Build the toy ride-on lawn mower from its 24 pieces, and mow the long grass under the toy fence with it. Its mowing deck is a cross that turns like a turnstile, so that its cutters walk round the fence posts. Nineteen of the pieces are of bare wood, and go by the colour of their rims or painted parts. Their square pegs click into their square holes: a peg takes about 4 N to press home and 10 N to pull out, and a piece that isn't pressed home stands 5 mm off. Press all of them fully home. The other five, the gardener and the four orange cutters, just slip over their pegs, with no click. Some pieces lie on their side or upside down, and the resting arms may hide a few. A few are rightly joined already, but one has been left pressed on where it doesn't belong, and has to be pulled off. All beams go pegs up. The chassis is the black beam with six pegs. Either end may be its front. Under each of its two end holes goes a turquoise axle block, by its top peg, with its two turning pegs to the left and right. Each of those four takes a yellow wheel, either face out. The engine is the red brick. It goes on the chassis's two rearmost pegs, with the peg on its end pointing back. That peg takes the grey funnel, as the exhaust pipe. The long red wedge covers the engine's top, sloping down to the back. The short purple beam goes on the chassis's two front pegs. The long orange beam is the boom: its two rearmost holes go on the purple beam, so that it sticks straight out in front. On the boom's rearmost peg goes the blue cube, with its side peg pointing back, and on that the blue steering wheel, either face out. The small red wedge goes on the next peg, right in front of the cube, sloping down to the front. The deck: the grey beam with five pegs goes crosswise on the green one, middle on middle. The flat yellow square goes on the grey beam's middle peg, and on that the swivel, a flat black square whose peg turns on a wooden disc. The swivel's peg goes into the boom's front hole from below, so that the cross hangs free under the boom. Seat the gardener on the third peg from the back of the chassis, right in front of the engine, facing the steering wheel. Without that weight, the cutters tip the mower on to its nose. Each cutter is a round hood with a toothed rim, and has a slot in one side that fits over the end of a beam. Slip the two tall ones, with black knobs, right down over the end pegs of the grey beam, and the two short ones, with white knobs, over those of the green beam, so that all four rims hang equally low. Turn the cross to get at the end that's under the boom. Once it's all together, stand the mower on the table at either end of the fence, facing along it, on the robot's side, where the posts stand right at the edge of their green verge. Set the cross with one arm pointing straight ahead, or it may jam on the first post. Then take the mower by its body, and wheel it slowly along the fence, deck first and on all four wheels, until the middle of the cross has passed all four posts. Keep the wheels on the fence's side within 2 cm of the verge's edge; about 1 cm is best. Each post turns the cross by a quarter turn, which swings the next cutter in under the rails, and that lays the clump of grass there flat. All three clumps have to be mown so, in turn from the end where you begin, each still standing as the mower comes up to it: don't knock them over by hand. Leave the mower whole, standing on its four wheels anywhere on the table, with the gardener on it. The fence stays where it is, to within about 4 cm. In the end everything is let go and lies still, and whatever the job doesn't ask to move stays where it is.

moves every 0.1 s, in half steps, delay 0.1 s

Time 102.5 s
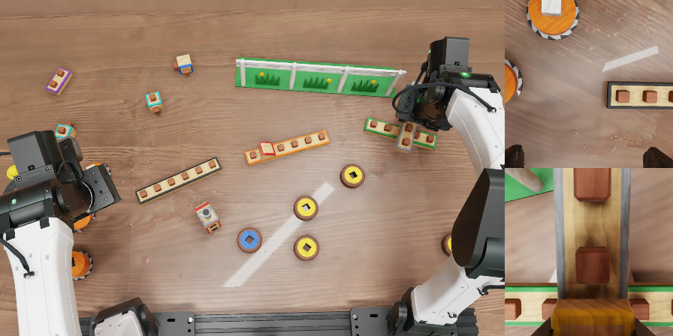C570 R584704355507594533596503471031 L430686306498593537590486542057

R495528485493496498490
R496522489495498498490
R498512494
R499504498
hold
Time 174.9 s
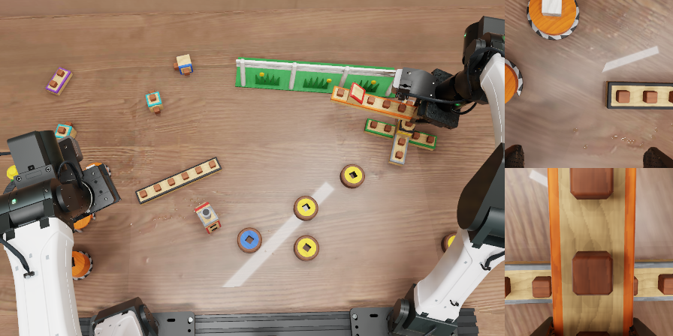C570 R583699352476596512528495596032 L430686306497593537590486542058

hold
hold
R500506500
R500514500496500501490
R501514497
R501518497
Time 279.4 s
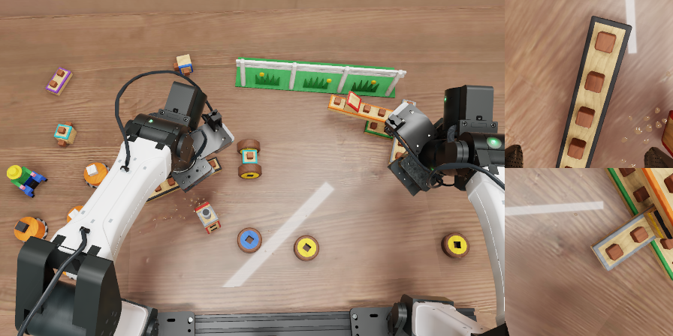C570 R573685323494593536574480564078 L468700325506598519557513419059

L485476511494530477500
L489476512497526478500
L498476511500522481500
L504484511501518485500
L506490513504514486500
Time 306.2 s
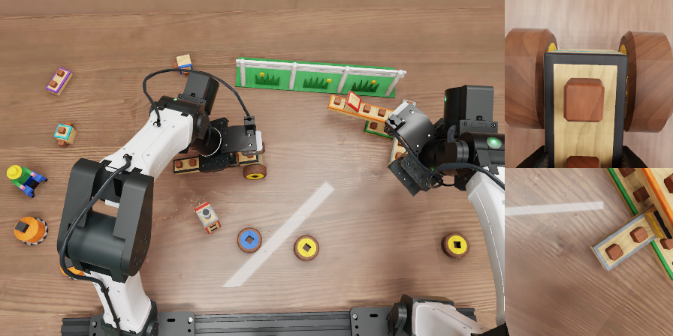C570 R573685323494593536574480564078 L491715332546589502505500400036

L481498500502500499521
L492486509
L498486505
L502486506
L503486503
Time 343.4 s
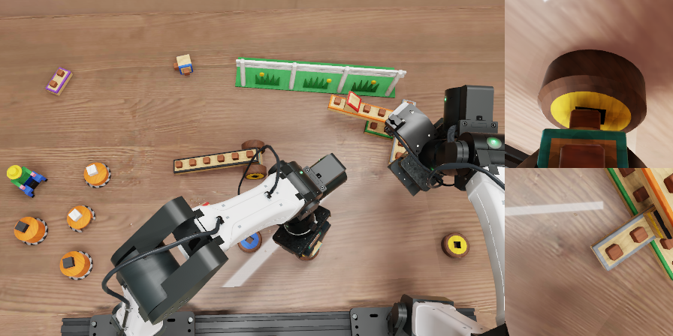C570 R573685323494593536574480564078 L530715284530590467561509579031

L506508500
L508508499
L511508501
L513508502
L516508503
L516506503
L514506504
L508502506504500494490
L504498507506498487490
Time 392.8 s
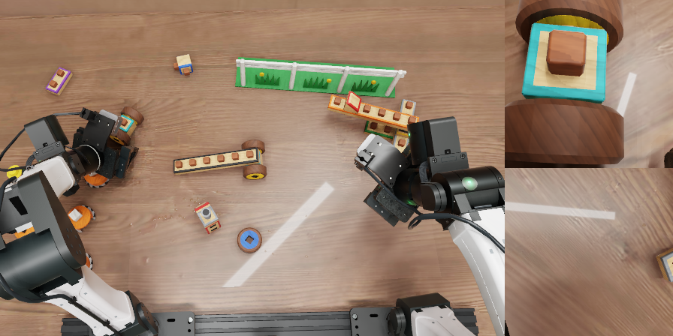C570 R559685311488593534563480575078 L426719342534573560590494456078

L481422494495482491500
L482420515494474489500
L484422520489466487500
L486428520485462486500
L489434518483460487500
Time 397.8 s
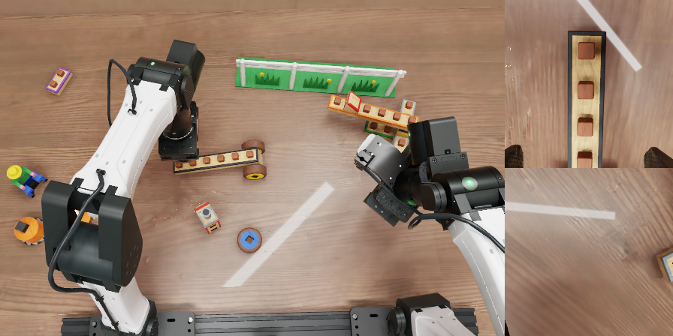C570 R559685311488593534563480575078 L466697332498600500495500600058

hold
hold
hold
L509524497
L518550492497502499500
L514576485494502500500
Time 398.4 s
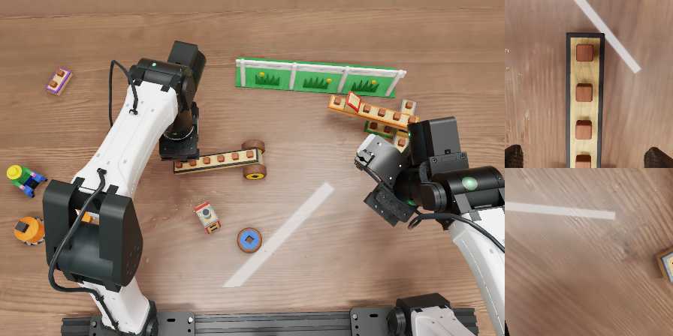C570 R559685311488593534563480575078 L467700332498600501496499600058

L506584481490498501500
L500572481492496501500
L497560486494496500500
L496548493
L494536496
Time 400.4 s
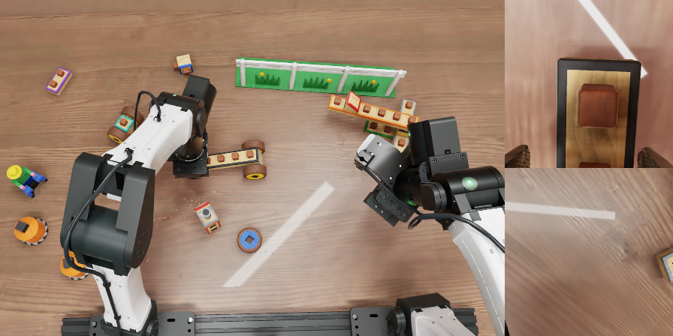C570 R559685311488593534563480575078 L468721330497600498494501600052

L500496506
L500496506504500499494
L499496504502500499494
L499496503
L499496503
L499496504
L499496504
L501496504502500499495
L501496504502500499495
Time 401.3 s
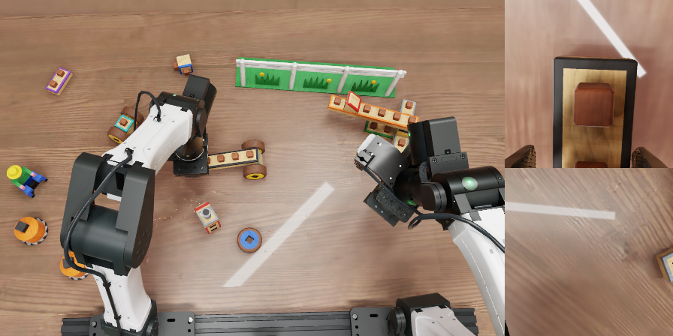C570 R559685311488593534563480575078 L468721330497600499494501600044

L501496502
L501496502
L501496502
L501496502
L501496502502500499460
L501496502502500499460
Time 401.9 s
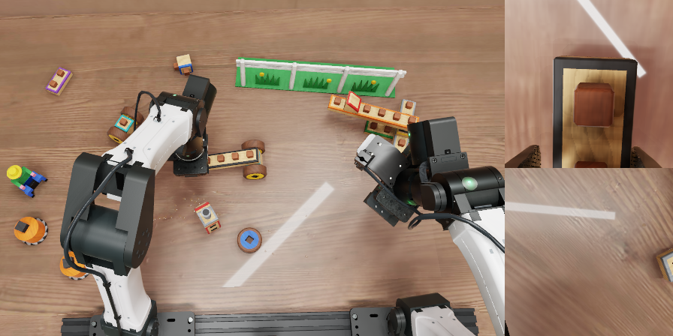C570 R559685311488593534563480575078 L468721331497600499494501600032

L501496502502500499470
L500496500500500500470
L500496500500500500470
L501496502
L501498504
L501496504
L501496502
L501498504
L501498504
L501498504
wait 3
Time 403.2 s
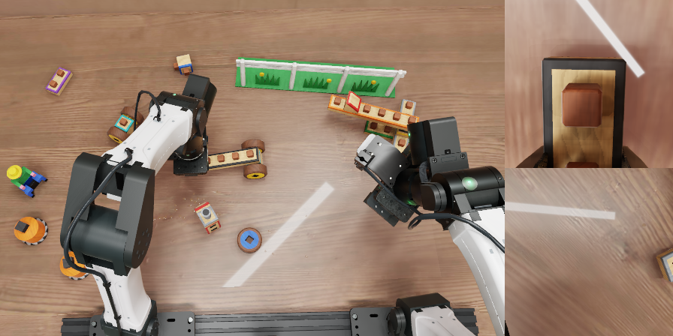C570 R559685311488593534563480575078 L468721331497600500494500600031

L503482508504500499490
L505464513508502497490
L504450511508504497490
L503444503506506498490
L495448498503520503490
L489452493503530508490
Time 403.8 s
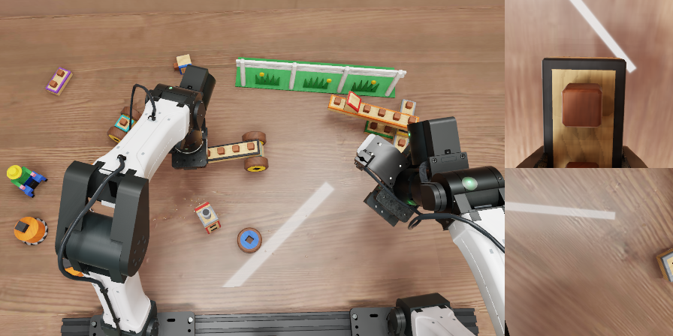C570 R559685311488593534563480575078 L469712333498600504496496600031

L469456508505538513490
L450456526508542516490
L437462538509542520490
L419468542507538521490
L426476536505534520490
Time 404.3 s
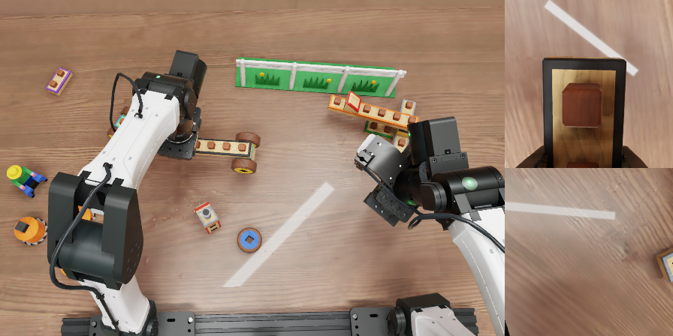C570 R559685311488593534563480575078 L461704338491599511519491598031

L426482536503532522490
L425488534500532523490
L427492533499530522490
L444504521495522516490
L452518514491520516490
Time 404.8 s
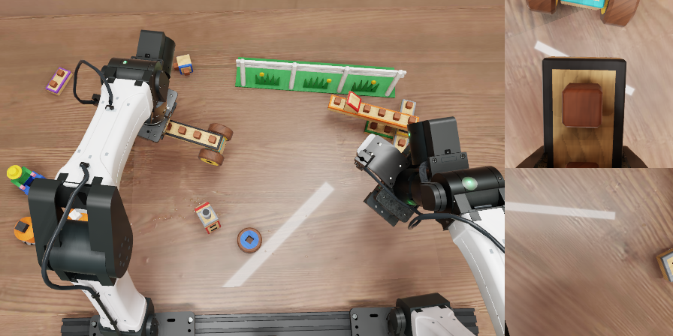C570 R559685311488593534563480575078 L448697346483597519535488593031

L458526514490518514490
L456528515490516514490
L462526513492512513490
L473532507492508509490
L482536504494506506490
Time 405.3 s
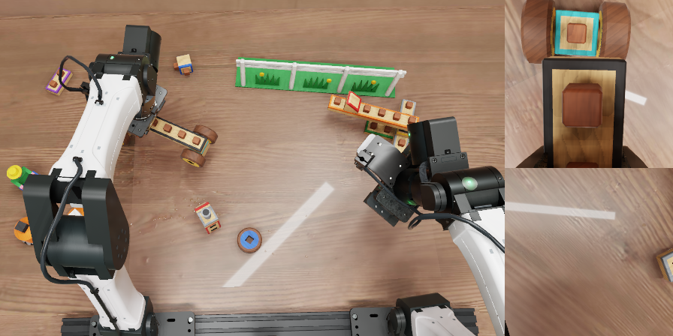C570 R559685311488593534563480575078 L442697349478596520544491590031

L485542501491504505490
L487550492489502504490
L487556487487500505490
L486558484486500503490
L487558479484500503490
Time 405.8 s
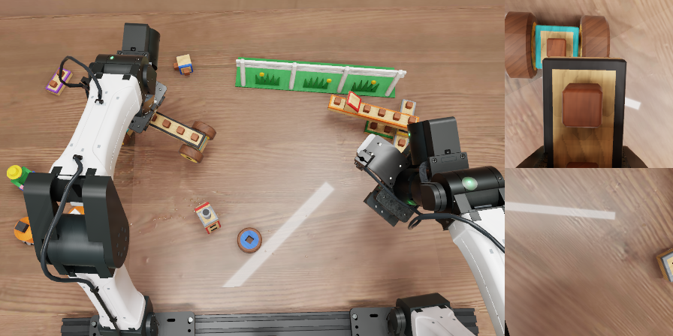C570 R559685311488593534563480575078 L442698351478595524545488588031

L487554479484500503490
L488550479484500503490
L488548479484500503490
L488548479484500503490
L488548479484500503490
L490540482486500503490
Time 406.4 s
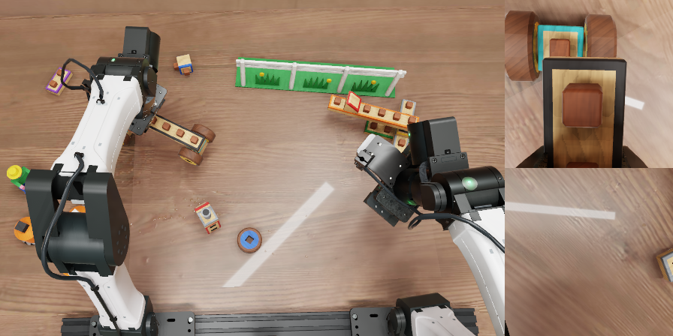C570 R559685311488593534563480575078 L441702350477595520545492589031

L495520491494500502490
L497504497
hold
hold
hold
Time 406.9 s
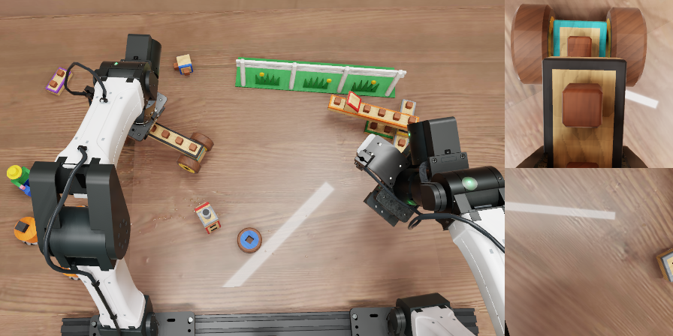C570 R559685311488593534563480575078 L440706348476596517546496589031

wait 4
L500496500
hold
L501496502
L501494502
L501496502
L501496502
L501496502
L501496502
L501496502
L490498508503500501490
L481498513504500505490
L475500513503500508490
L477502512503500508490
L482504510502500506490
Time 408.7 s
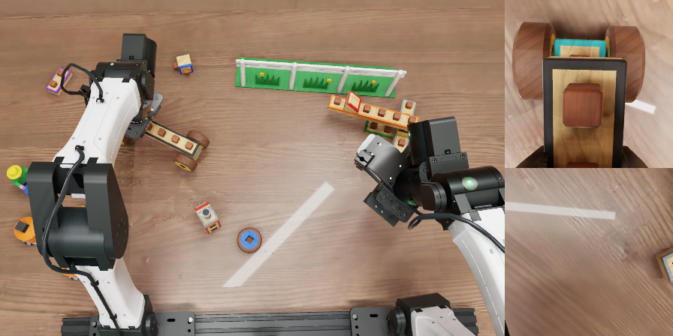C570 R559685311488593534563480575078 L437705350474595519545494589031

L489510506498502505490
L494518502494502502490
L497524499492502503490
L497530499492500501490
L497530499492500501490
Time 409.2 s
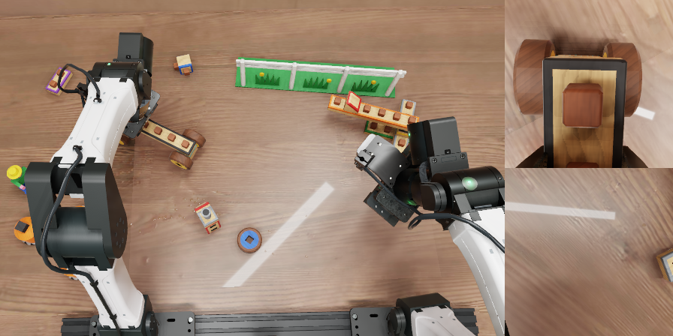C570 R559685311488593534563480575078 L436705351473594520545494589031

L499530498492500501490
L499528498492500501490
L500526500492500501490
L500526500492500501490
L500526500492500501490
L500516500
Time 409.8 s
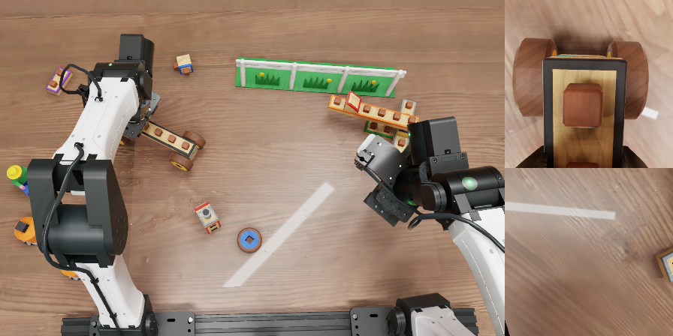C570 R559685311488593534563480575078 L436708350473595517545497589031

L499504504
L500496506
L500494506
L499496504
hold
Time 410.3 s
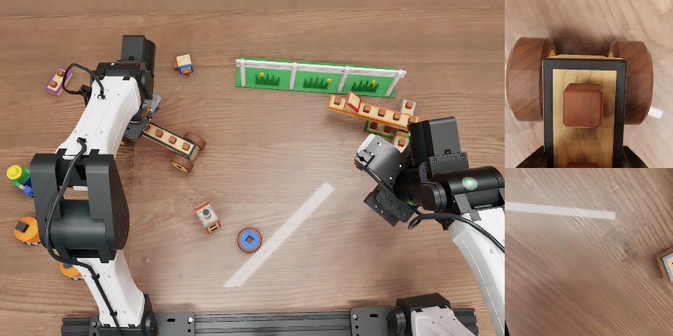C570 R559685311488593534563480575078 L436708351473595517545497589031

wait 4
L499504496
L498506494
L499508492
L499508490
L499508490
L499508490
L499508490
L499508490
L499504492
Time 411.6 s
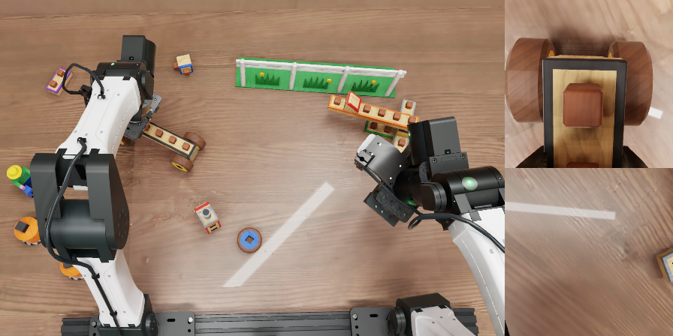C570 R559685311488593534563480575078 L436709350473595516545498589031

L499500496
hold
L500496500
L500494500
L500494500
L500494500
L500494500
L501494502
L501494502
L501494502
L501494502
L501494502
L501496502
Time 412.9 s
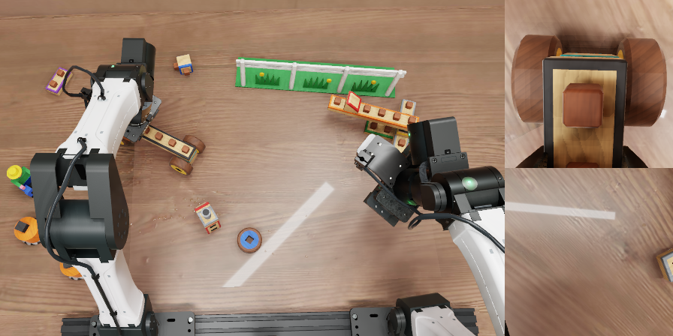C570 R559685311488593534563480575078 L436710350473595516545499589031

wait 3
L505500502500502500490
L508500506
L508500504
L508500506
L508500504
L506498504
L506498504
L508500504
L506498504
L504500505
L502500506
L502500506
L502500506
hold
hold
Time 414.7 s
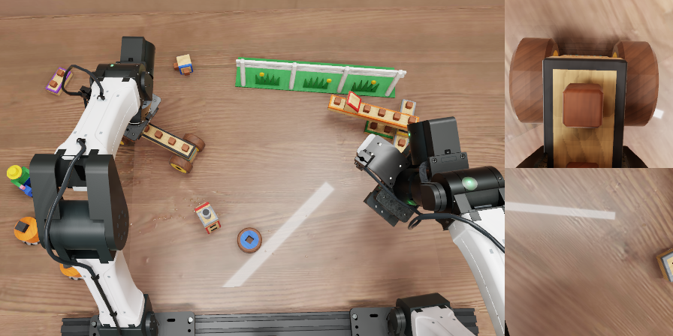C570 R559685311488593534563480575078 L436709351473595517545497589031

L502504499
L502506499
L502504499
L502504499
L502504499
L502506499
L502506499
L499506498
L499504498
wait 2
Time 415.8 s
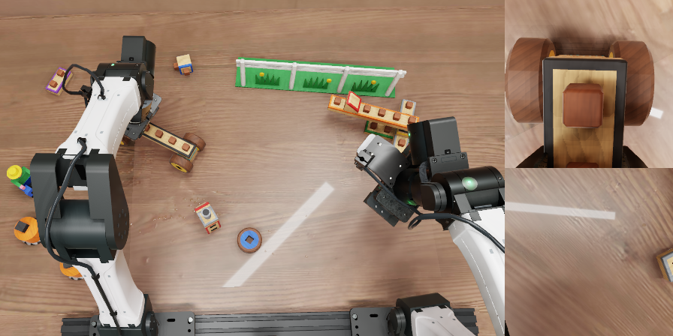C570 R559685311488593534563480575078 L436709351473595516546498589031

hold
L499502498
L501504496
L501504496
L500504494
L500504494
L500504494
L500504494
L500504494
L500504494
L500504494
L500504494
L501502496
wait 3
L499502498498502501490
L499506498
L499510498496502499490
L499512498
L499516498
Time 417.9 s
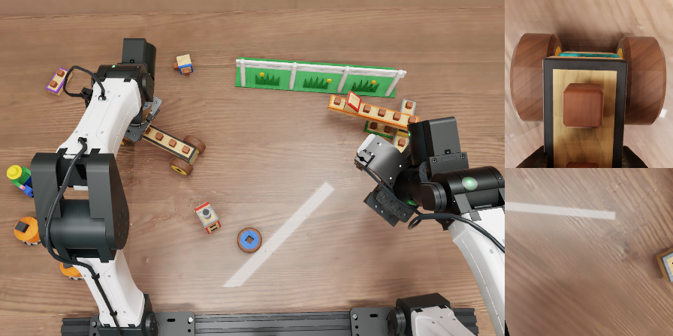C570 R559685311488593534563480575078 L436710350473595515546499589031

L499520498494502500490
L501524496492502501490
L499524496492502501490
L499518498494502500490
L499518498494500500490
L501518497493500498490
L501518497
L500518500
L500518500
L501518502
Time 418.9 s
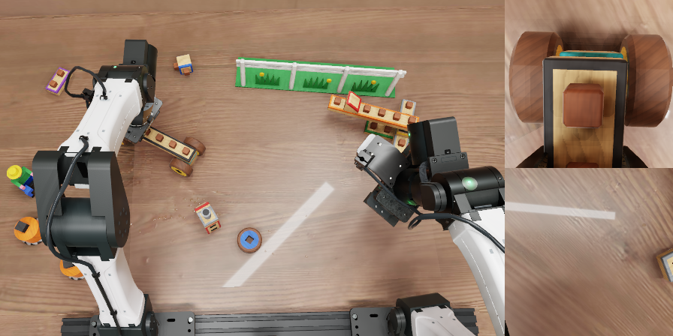C570 R559685311488593534563480575078 L436711349472595514546500589031

L502516499
L501518497
L501518497
L501518497
L501510497
L501504497497500499490
L500496500
L500488500
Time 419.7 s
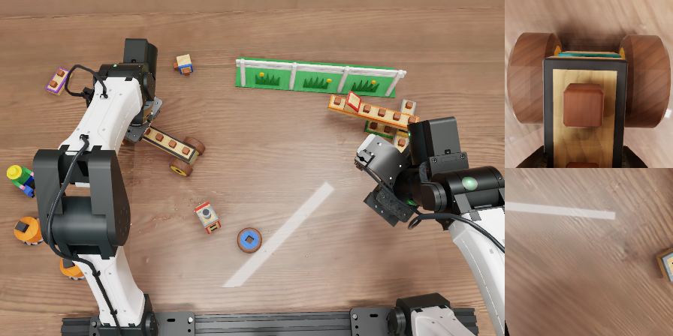C570 R559685311488593534563480575078 L436711350472595514546501589031

L500482500
L501476502502500499490
L515464507512500498490
L532454506520500497490
L529454505518500498490
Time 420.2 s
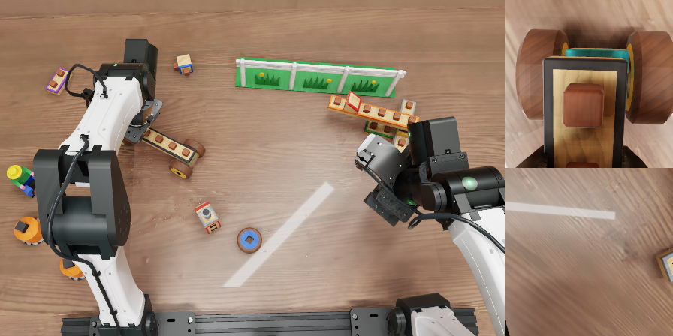C570 R559685311488593534563480575078 L437711348472595512547502588031

L518454502516498499490
L502458506514496497490
L499464504512496498490
L499464504512496498490
L499464504512498498490
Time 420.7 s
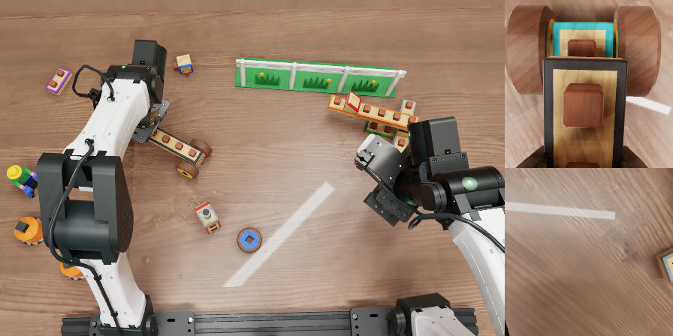C570 R559685311488593534563480575078 L440709348472595515547500588031

L499470504510498499490
L499482503506498500490
hold
hold
hold
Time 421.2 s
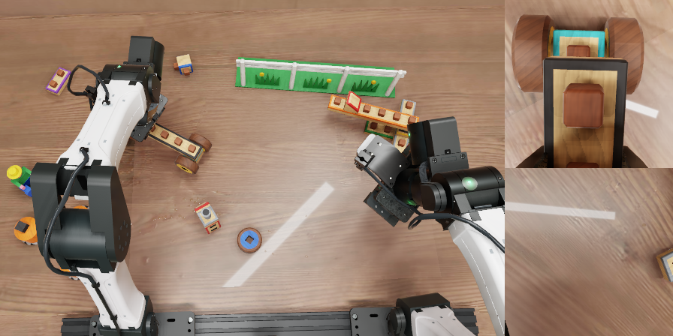C570 R559685311488593534563480575078 L440705349473594519546496589031

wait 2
L487502505
L477504508
L476504510
L472506512
L478506510
L486512509496502499490
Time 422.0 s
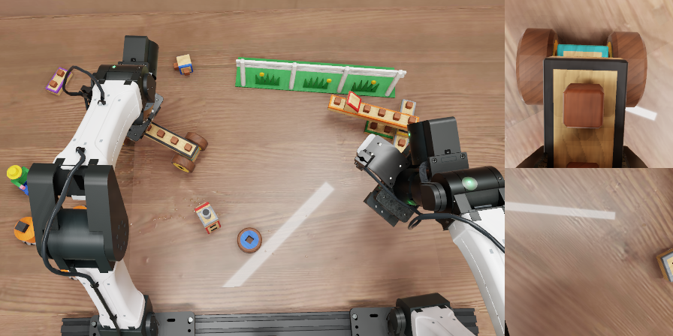C570 R559685311488593534563480575078 L437705349472594519545495589031

L492518509
L494522508494502500490
L494528506491502499490
L494528506491502499490
L494524508494502500490
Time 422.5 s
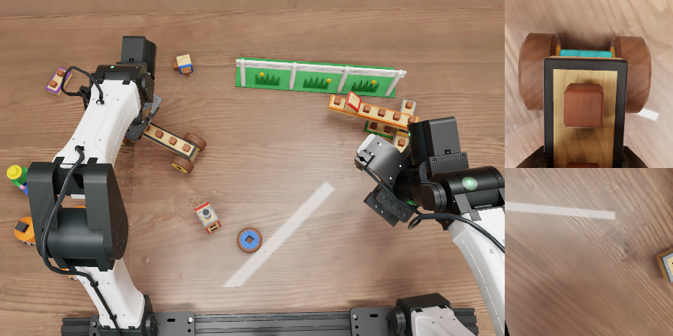C570 R559685311488593534563480575078 L437707349472594518545496589031

L494516508
L494516508
L494516508
L494514508
L494512508
L497502510
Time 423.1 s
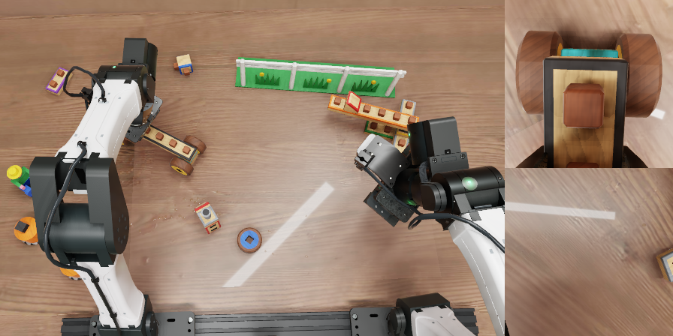C570 R559685311488593534563480575078 L436709349472595516546499589031

L498498507
L500496506
hold
hold
hold
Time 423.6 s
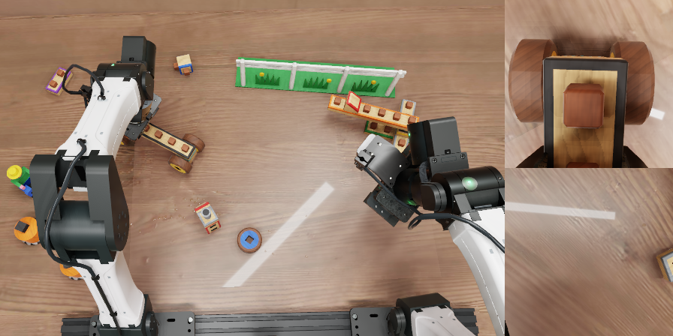C570 R559685311488593534563480575078 L436708350472594517546498589031

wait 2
L501506497497500499490
L501510497
L501512496496500499490
L501512496
L501514496496500499490
L501514496
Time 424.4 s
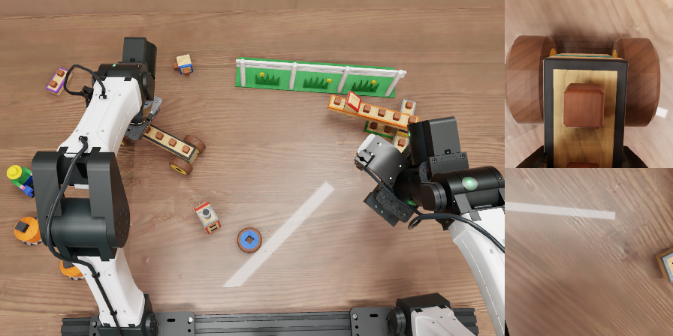C570 R559685311488593534563480575078 L436711350472595515546500589031

L501514496494500500490
L500514494
L500518494494500500490
L501522489492500501490
L501522489492500501490
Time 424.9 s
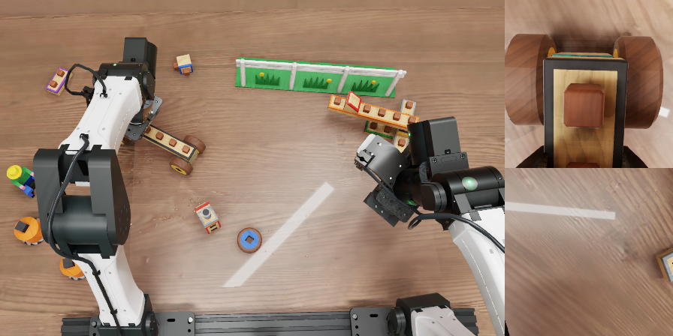C570 R559685311488593534563480575078 L436711351472595514546500589031

L502522489494500500490
L502522489494500500490
L502522489494500500490
L502522489494500500490
L502522489494500500490
L502522489494500500490
L502522489494500500490
L503514490494500500490
L501506491
L502498495496500499490
L502490499
L501484502502500499490
L501476504
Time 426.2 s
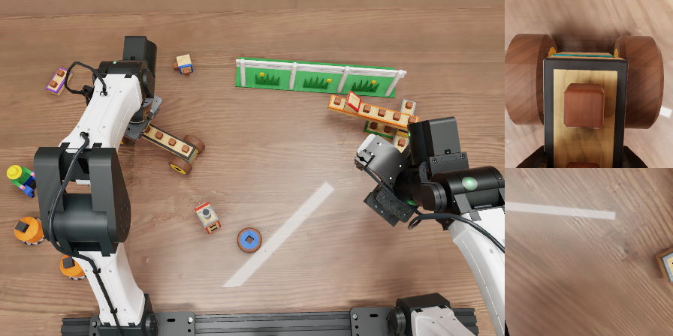C570 R559685311488593534563480575078 L435711351472595513546501589031

L508472499506500498490
L516468499508502499490
L520468497510502499490
L518466496510500499490
L524462490513500500490
L531456485515500499490
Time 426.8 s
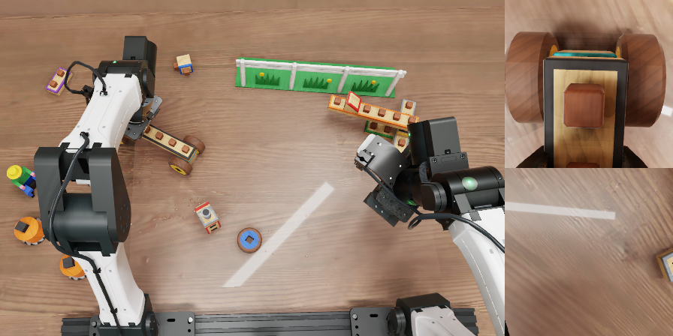C570 R559685311488593534563480575078 L436711350472595513546501589031

L530456488513500500490
L521458493513500500490
L511466494511498501490
L508468493508498499490
L509468495508500499490
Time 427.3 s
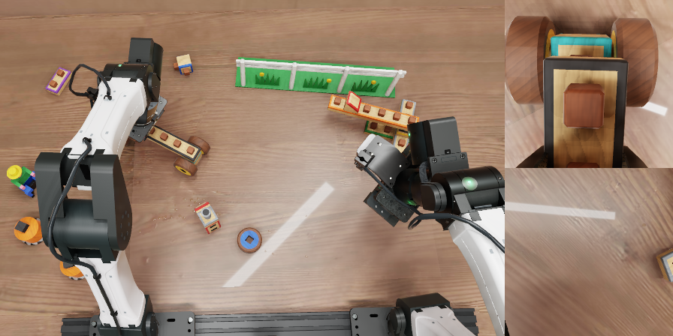C570 R559685311488593534563480575078 L438710349473595515546499589031

L509468495509500501490
L509472495506500500490
L506482498
L501494497
hold
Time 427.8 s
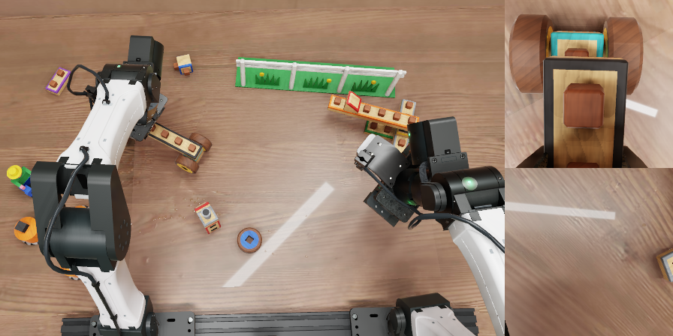C570 R559685311488593534563480575078 L440705349473594519546495589031

hold
L491504503505500509490
L483508506508500516490
L477508506509498520490
L479502505506498519490
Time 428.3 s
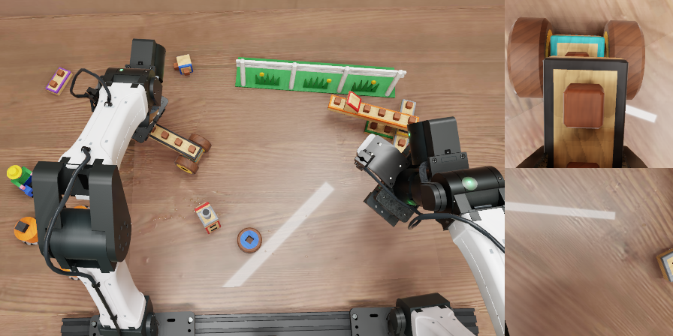C570 R559685311488593534563480575078 L439707350469593521546495589031

L482502504503498514490
L488506502501500508490
L492512501498500505490
L493518498496500506490
L493518498496500506490
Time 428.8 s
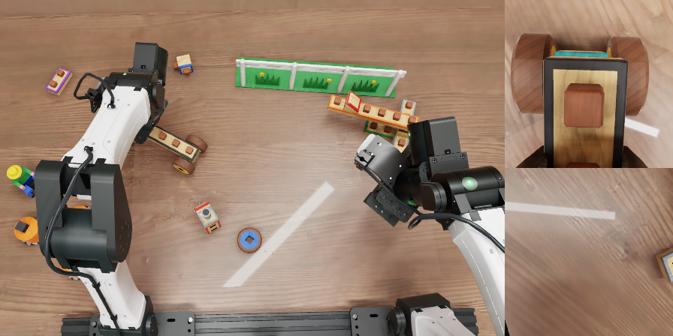C570 R559685311488593534563480575078 L438708350465591522546496589031

L493518498495500504490
L493518498495500504490
L493518498495500504490
L493518498495500504490
L493518498495500504490
L493516498495500504490
L493516498495500504490
L493516498495500504490
L493516498
L495514498
L495512498
L495510498
L495510498
L495508498
